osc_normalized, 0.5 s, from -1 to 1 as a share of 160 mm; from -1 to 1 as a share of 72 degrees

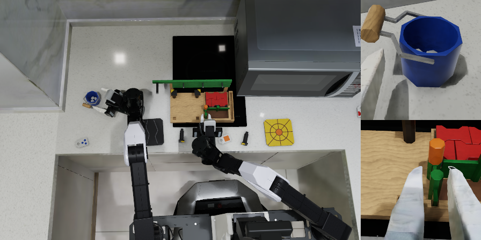R 443 107 70, 96 -2 -26, -2 -100 -1, 22. L 548 540 35, 40 90 -17, 92 -40 0, 78. Camera 59 219 1336, 28 -1 -96, -3 -100 0

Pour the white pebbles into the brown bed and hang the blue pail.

[0.000, 0.000, 0.000, 0.000, 0.000, 0.000, 0.55, 0.053, 0.136, -0.061, 0.000, -0.001, -0.004, -0.51]
